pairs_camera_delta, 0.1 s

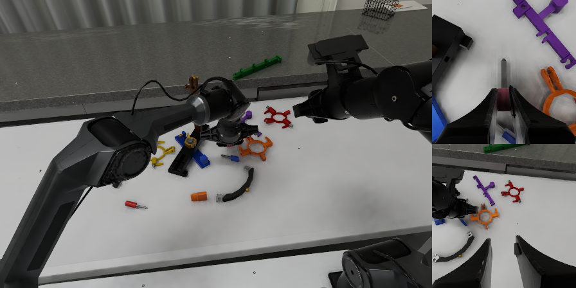R 187 -67 545, -14 4 99, 96 -23 15, 23. L 35 -7 796, 3 29 96, 99 -12 1, 13. Camera 582, -4 -72 -70

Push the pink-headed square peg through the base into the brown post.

R: rotation rx=+0.0 ry=+0.0 rz=-0.1 grip=-1 | L: position x=-6 y=-6 z=+10 rotation rx=+2.8 ry=-1.3 rz=+2.6 grip=-13
